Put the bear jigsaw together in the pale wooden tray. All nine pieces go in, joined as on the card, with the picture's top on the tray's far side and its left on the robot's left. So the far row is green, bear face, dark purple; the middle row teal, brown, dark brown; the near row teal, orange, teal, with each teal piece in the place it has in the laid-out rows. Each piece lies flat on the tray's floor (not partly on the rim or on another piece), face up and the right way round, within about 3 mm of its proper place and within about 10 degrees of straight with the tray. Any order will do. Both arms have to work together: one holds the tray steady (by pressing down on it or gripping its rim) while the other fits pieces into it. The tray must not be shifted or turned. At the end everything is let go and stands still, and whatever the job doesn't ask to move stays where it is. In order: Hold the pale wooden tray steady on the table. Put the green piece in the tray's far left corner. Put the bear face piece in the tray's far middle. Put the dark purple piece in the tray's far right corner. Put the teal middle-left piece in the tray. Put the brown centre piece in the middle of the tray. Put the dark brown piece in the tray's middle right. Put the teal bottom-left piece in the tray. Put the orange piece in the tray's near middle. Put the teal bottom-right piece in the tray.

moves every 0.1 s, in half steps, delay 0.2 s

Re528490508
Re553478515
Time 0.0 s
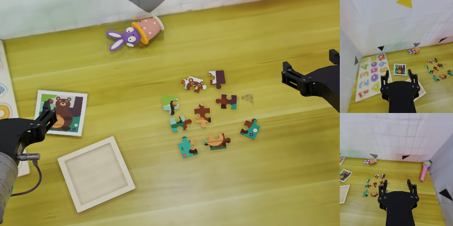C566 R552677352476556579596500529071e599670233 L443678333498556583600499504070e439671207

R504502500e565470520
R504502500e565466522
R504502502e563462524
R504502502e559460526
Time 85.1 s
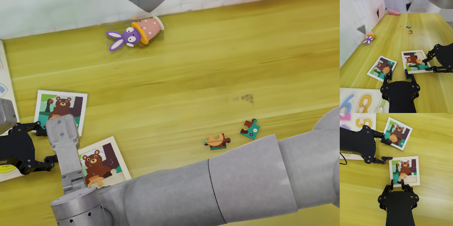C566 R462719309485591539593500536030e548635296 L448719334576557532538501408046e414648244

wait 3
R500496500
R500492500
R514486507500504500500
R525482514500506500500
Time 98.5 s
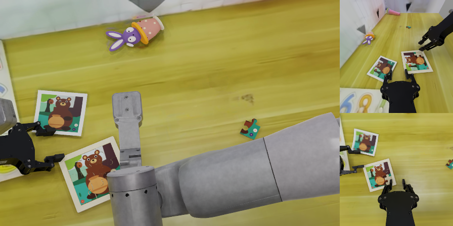C566 R489715319496591542599500510036e567631301 L448719334576557532538501408046e414648244

R619498553500538500500e576476505
R617500551500540500500e572474500
R617500555502538500500
R619504553500538500500
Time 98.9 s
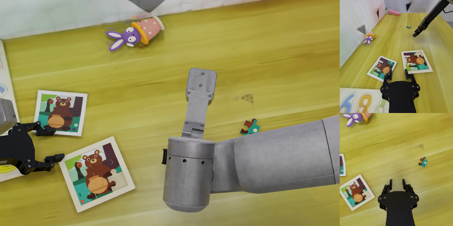C566 R512715329507591541598500483036e583629302 L448719334576557532538501408046e414648244

R596506542500534500500
R572508533500530500500
R543514519500524500500
R525518512500522500500
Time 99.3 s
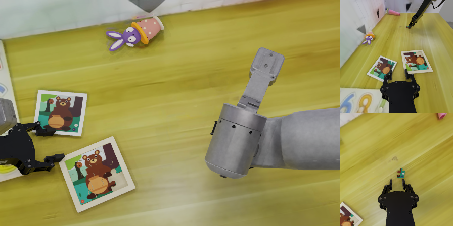C566 R532716338517591539592500460036e593627300 L448719334576557532538501408046e414648244

R508512502500512500500
hold
hold
hold
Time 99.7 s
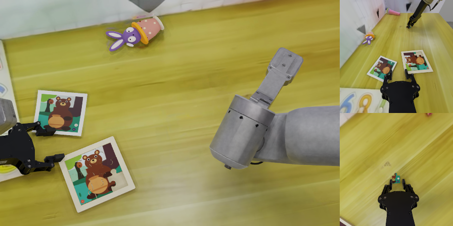C566 R535719339520591537588500452036e593629299 L448719334576557532538501408046e414648244

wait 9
R498502500
R496502500
R496506500
R498508500
R500510500
R500508500
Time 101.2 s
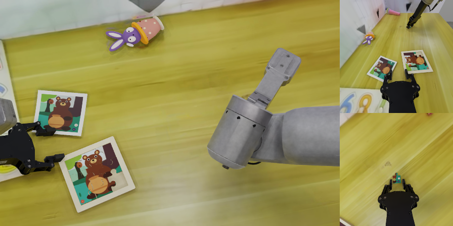C566 R534720339521590537587500451036e593629299 L448719334576557532538501408046e414648244

R500506500
hold
R498502498500500500486
R500502498500500500486
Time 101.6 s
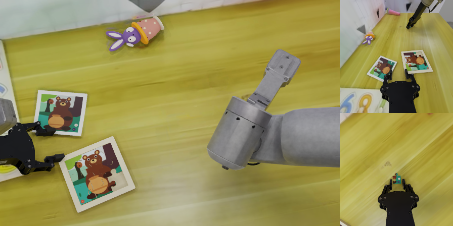C566 R534720339521590537587500451036e593630299 L448719334576557532538501408046e414648244

R500502498500498500490
R500502500500498500495
R500502500498500500495
R500502498498500500495
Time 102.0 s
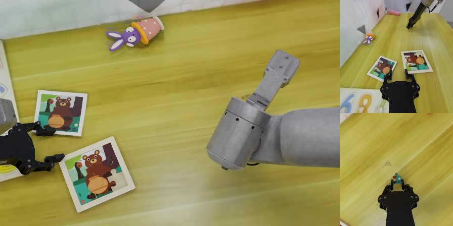C566 R534720339521590538587500451027e592630299 L448719334576557532538501408046e414648244

R500496498500500500505
R500490498
R500482500
R502476502
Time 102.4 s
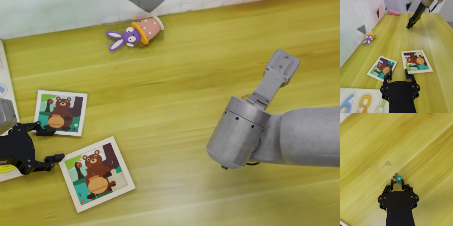C566 R534720339521591537587500451027e593629299 L448719334576557532538501408046e414648244

R500484500
R500494500
hold
hold
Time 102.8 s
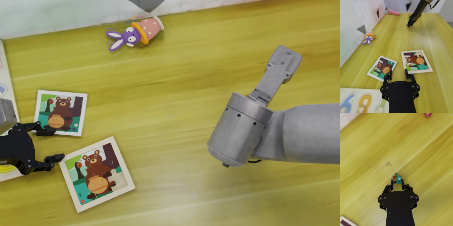C566 R534717339521590537587500451027e593628300 L448719334576557532538501408046e414648244

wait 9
R486494495500490500500
R473488490500478500500
R445488479500470500500
R424492469500466500500
R393496455500460500500
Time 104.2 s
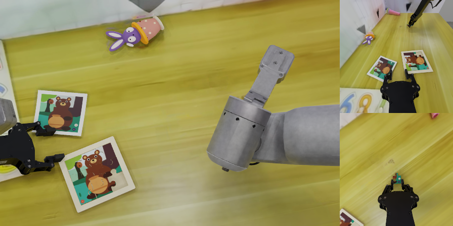C566 R529715337516591539593499462027e591627300 L448719334576557532538501408046e414648244

R377496448500456502500
R369498446500454502500
R371502448502454500500
R371506446502454500500
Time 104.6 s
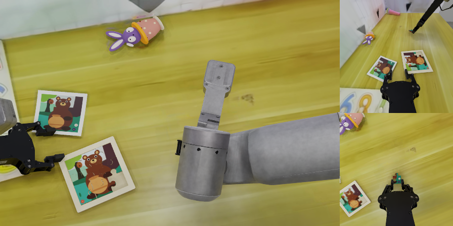C566 R507715327504591542600500492027e579628302 L448719334576557532538501408046e414648244

R371506444500454500500
R397508456500460500500
R418510465500466502500
R453514481502474500500
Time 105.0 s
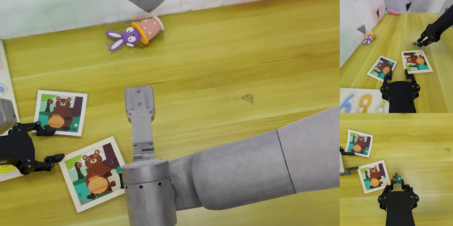C566 R482716317490591541597500524027e565629302 L448719334576557532538501408046e414648244

R475518490502478500500
R492512498500488500500
R498504500
hold
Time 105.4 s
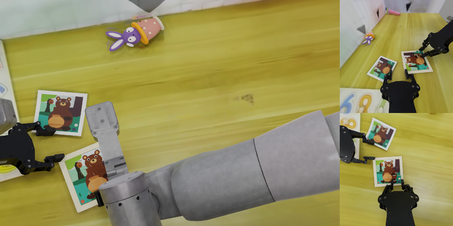C566 R476719314484591539592500538027e560629302 L448719334576557532538501408046e414648244

hold
hold
hold
hold
hold
hold
hold
hold
hold
hold
R500500502
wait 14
R500500500500500500514
R500500500500500500509
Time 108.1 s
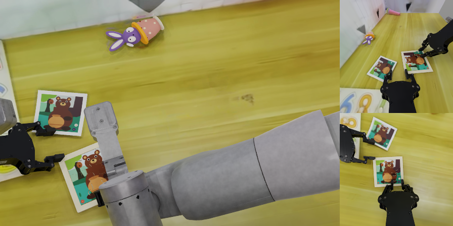C566 R476719314484591539592500538027e560629302 L448719334576557532538501408046e414648244

R500500500500500500505
hold
hold
hold
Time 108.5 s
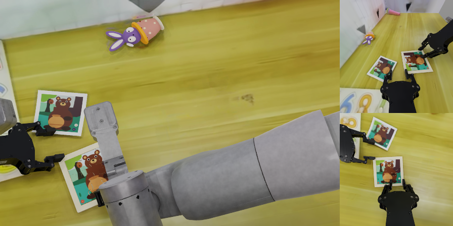C566 R476719314484591539592500538036e560629302 L448719334576557532538501408046e414648244

R500498500
R500494500
R506484504
R513476509
R527468522
R538464528e545484511
R552458539e561478512
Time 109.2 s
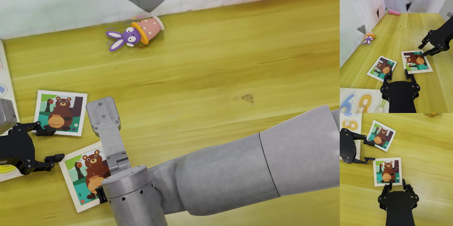C566 R479714316484591539592500539036e566626303 L448719334576557532538501408046e414648244

R561456544
R552464539
R538474530
R521490515
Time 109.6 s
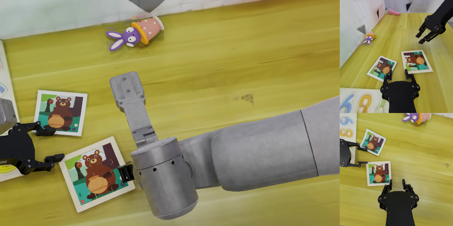C566 R489707323484591539592500538036e574623305 L448719334576557532538501408046e414648244

R513500511
R506504502
R504502500
hold
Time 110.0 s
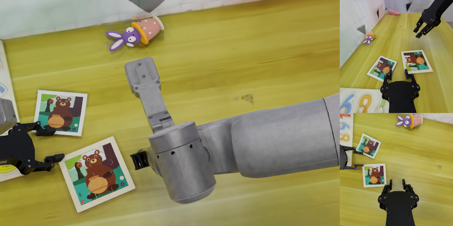C566 R491706326484591539593500538036e578621305 L448719334576557532538501408046e414648244

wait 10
L500500498
L500496498
L500486498
L500478500
L500468502
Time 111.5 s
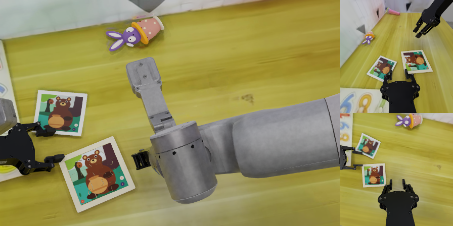C566 R492706326484591539592500538036e578621305 L448718333576558531538500408046e413647243

L502462504
L500466504e478476495
L502470506e480476499
L498480504
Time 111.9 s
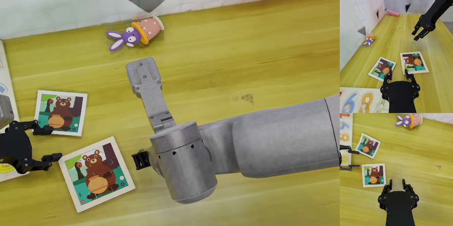C566 R492706326484591539592500538036e578621305 L448713333576557531539499408046e410646241

L502482506
L502488506
L502490506
L502490506
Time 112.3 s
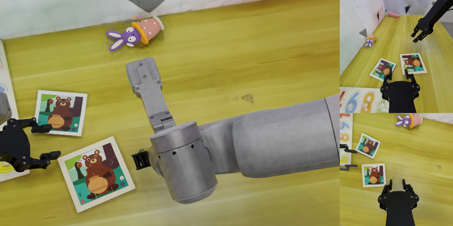C566 R492706326484591539592500538036e578621305 L448712332576558531538500407046e408643240

L502490506
L502490506
L502492506
L500492506
L500492506
L500492506
L502494504
L502494504
L502494504
L502494504
L502494504
L502494504
L502496502
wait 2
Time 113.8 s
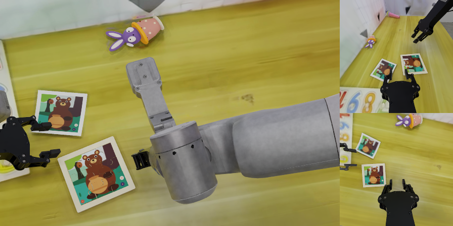C566 R492706326484591539592500538036e578621305 L448711333576557531538500408046e408643241

hold
hold
hold
hold
